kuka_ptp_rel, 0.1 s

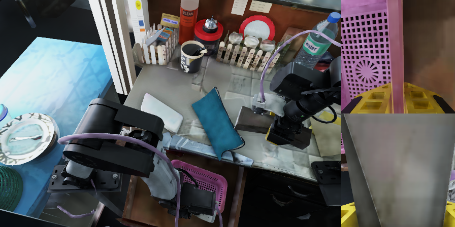R joints 69 80 61 -59 0 3, 100 -145 124, 8 19 -98, 91 -40 0, 63. L joints -105 116 41 1 -9 10, -57 86 -93, 8 -30 -95, -91 37 -20, 8. Camera -190 165 651, 54 -3 -84, -3 -100 2

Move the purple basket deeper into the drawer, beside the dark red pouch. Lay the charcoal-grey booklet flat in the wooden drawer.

R: PTP_REL {A1 -0.13, A2 0.01, A3 -0.04, A4 0.05, A5 -0.01, A6 -0.03}
R: GRIP(22.0)
L: PTP_REL {A1 1.75, A2 1.62, A3 2.46, A4 -0.30, A5 0.53, A6 2.14}
L: GRIP(0.0)
